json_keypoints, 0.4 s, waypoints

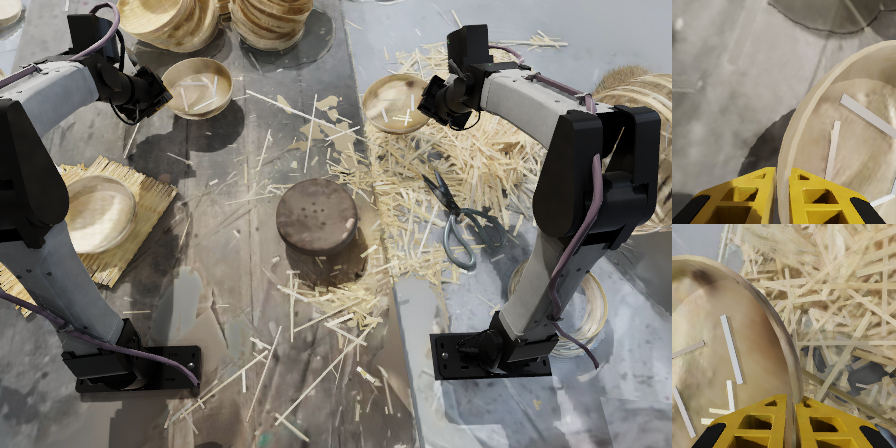R 498 -254 68, 50 5 -86, -39 -88 -27, 2. L 532 325 67, 54 -14 -83, 42 -81 41, 4. Camera -17 -3 698, 37 -5 -93, -4 -100 3
{"right": {"points": [437.7, -259.7, 171.5, 502.2, -244.6, 70.9, 493.7, -263.6, 64.9]}, "left": {"points": [467.0, 342.1, 166.5, 536.8, 315.2, 71.9, 526.6, 335.0, 61.9]}}

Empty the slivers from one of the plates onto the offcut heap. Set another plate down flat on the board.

{"right": {"points": [436.2, -318.0, 195.1, 504.0, -306.9, 96.2, 496.3, -324.5, 90.9]}, "left": {"points": [467.0, 342.1, 166.5, 535.9, 317.0, 71.0, 527.5, 333.2, 62.8]}}
